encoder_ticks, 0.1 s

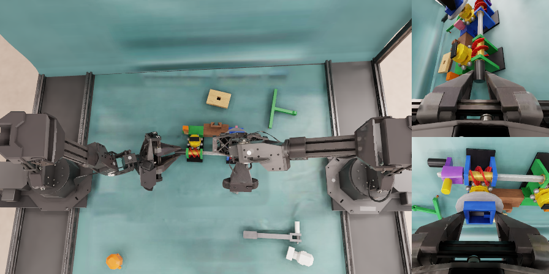R joints -3 11 16 -26 63 -81, 104 -84 109, 40 1 -92, 1 100 1, 45. L joints 5 14 64 -14 -58 50, 80 99 53, 29 -88 -38, -75 4 -66, 17. Camera -159 -6 1039, 28 2 -96, 1 -100 -1
2014,2178,2233,1757,2762,1130,45,2108,2212,2782,1884,1390,2612,17

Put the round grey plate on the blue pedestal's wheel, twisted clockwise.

2042,2199,2220,1708,2799,1172,24,2108,2212,2782,1884,1391,2612,0
